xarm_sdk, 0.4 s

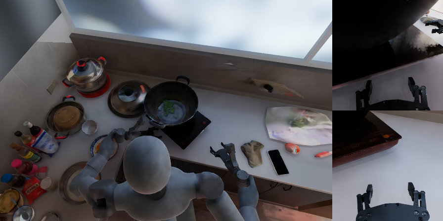R 277 -388 42, 90 23 -37, 24 -97 0, 70. L 425 -26 28, 13 -93 -33, -94 -23 27, 70. Camera -155 -46 1235, 53 -4 -85, -11 -99 -3
right.set_servo_cartesian([276.9, -387.8, 42.4, -180.0, -68.1, 14.0])
right.set_gripper_position(850)
left.set_servo_cartesian([424.9, -26.2, 28.0, 140.9, -64.7, -40.1])
left.set_gripper_position(850)

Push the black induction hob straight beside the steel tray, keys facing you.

right.set_servo_cartesian([277.0, -387.9, 42.5, -179.9, -68.0, 14.0])
left.set_servo_cartesian([436.2, -14.0, 35.9, 140.4, -63.4, -35.6])
